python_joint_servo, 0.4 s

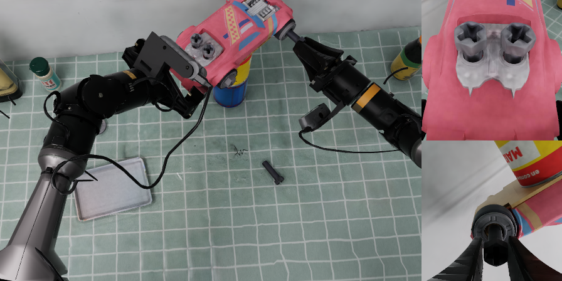R joints -1 110 -58 -48 -60 -117, 493 -157 222, 78 63 0, -52 65 55, 18. L joints -15 105 -91 -44 43 58, 453 58 247, 48 -59 -64, -77 -63 1, 93. Camera 91 49 953, 32 -3 -95, -10 -100 0
right.servo_j([-0.019, 1.912, -1.006, -0.840, -1.046, -2.045])
right.gripper.move(0.018)
left.servo_j([-0.267, 1.840, -1.585, -0.767, 0.752, 1.006])
left.gripper.move(0.093)

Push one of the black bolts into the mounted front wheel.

right.servo_j([0.009, 1.941, -1.057, -0.817, -1.016, -2.049])
right.gripper.move(0.015)
left.gripper.move(0.083)
